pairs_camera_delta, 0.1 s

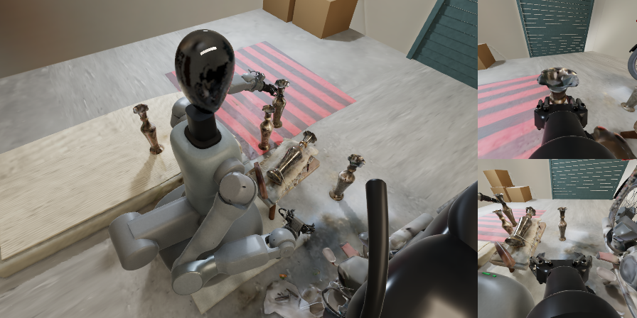R 303 269 1162, 49 -12 86, 77 53 -37, 97. L 300 -459 1754, 83 13 55, 27 75 -60, 52. Camera 1479, 0 -63 -78

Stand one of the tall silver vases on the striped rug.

L: position x=-18 y=-8 z=+23 rotation rx=+0.0 ry=-2.7 rz=-3.5 grip=-41
